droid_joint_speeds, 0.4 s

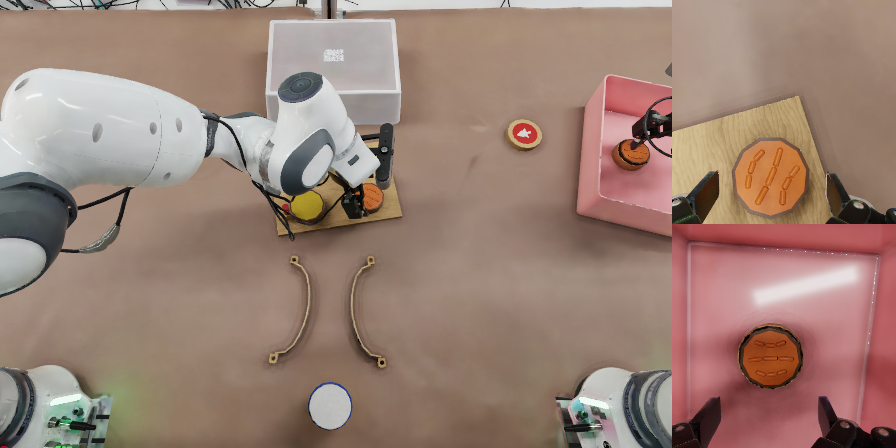R joints -26 16 7 -131 -5 147 -2, 507 -687 83, -1 0 -100, -17 -98 0, 78. L joints -46 44 -9 -96 -19 153 62, 417 -75 40, -4 -35 -93, -99 13 0, 84. Camera 19 -15 867, 37 1 -93, 0 -100 0

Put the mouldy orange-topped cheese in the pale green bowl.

[-0.01, -0.01, 0.01, -0.01, 0.00, 0.00, 0.00, 0.07, 0.00, 0.00, 0.00, 0.00, 0.00, 0.00, 0.00, 0.00]
